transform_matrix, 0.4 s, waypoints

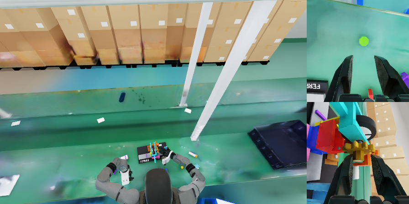R 332 -39 115, 56 80 -19, 31 0 95, 25. L 162 215 65, -24 -5 -97, -17 99 -1, 33. Camera -47 25 1129, 66 -4 -75, -7 -100 -1
right matrix: -0.764 0.312 0.565 0.332 0.595 0.005 0.803 -0.039 0.248 0.950 -0.189 0.115; gripper: 0.025
left matrix: -0.955 -0.168 -0.243 0.162 -0.160 0.986 -0.052 0.215 0.249 -0.011 -0.969 0.065; gripper: 0.033

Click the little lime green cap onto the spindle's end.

right gripper: 0.026
left matrix: -0.950 -0.158 -0.270 0.153 -0.149 0.987 -0.054 0.215 0.275 -0.011 -0.961 0.062
